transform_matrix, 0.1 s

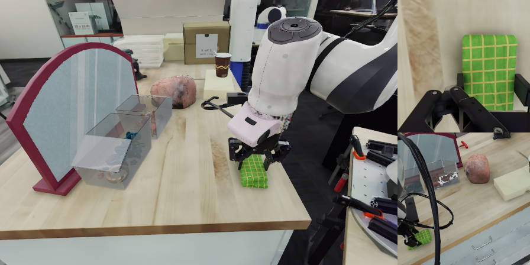R 376 236 23, 11 -18 -98, -86 -51 0, 64. Camera 271 629 393, 48 -67 -56, -82 -57 -1
matrix: 0.499 -0.860 0.111 0.376 -0.840 -0.511 -0.182 0.236 0.214 -0.002 -0.977 0.023; gripper: 0.064

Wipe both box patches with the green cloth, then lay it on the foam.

matrix: 0.500 -0.860 0.105 0.362 -0.840 -0.511 -0.185 0.254 0.212 0.004 -0.977 0.018; gripper: 0.024
